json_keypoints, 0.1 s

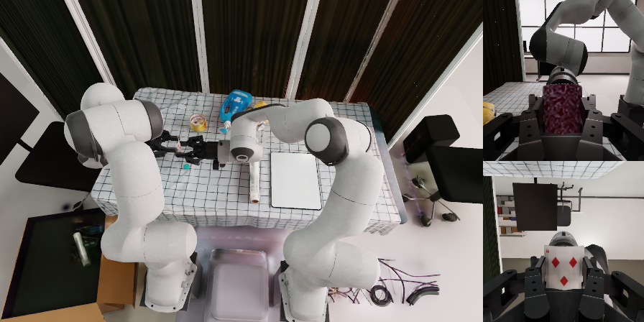R 413 277 208, -5 100 -1, -100 -5 0, 43. L 412 296 242, 4 -100 -2, -100 -4 0, 43. Camera -200 -8 1108, 54 3 -84, 9 -100 2
{"right": {"points": [419.1, 156.9, 209.5, 444.4, 278.3, 207.9, 381.7, 275.2, 207.9]}, "left": {"points": [407.4, 415.8, 244.1, 380.9, 294.6, 241.6, 443.8, 297.2, 241.5]}}

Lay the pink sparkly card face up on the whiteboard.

{"right": {"points": [419.2, 156.9, 209.4, 440.7, 278.2, 207.9, 385.5, 275.4, 207.9]}, "left": {"points": [407.3, 415.8, 243.8, 397.5, 295.3, 241.5, 427.2, 296.5, 241.5]}}
